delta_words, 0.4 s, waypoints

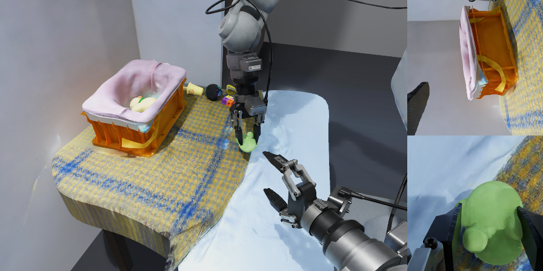R 126 536 598, 10 94 -32, -96 0 -29, 44. L 118 411 374, -45 16 88, 13 99 -11, 88. Camera 601, 0 65 76, 100 0 0

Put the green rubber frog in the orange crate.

R up 21 near 2 tipaway 0 close 44 L right 0 open 1
